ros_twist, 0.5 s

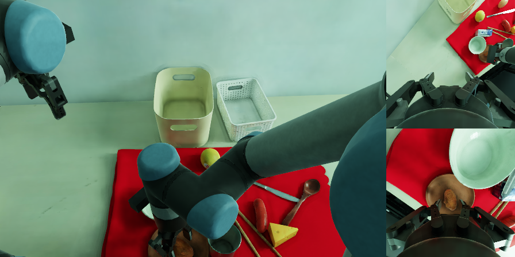R 164 42 47, -10 -10 -99, 73 -68 0, 50. L 332 297 348, 3 1 -100, -67 -74 -3, 85. Camera -163 23 788, 69 -3 -73, -4 -100 0

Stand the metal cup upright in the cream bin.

right_twist: {linear: {x: -0.001, y: -0.001, z: 0.085}, angular: {x: 0.00, y: 0.00, z: 0.00}}
right_gripper: {position: 0.034}
left_twist: {linear: {x: 0.000, y: 0.000, z: 0.000}, angular: {x: 0.00, y: 0.00, z: 0.00}}
left_gripper: {position: 0.085}
